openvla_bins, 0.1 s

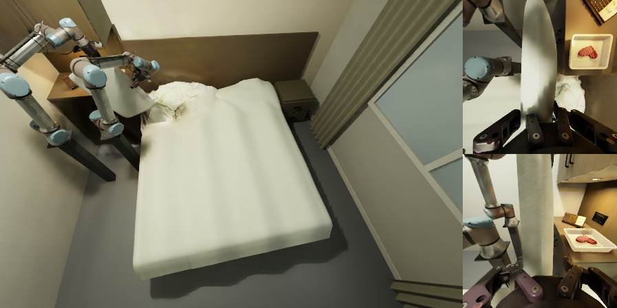R -886 -619 1612, -84 37 38, -15 -85 50, 87. L -1020 -696 1430, 13 48 86, -14 -86 50, 44. Camera 1695, 4 -51 -86

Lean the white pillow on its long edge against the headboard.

127 129 129 128 128 128 139 128 128 128 128 128 128 17
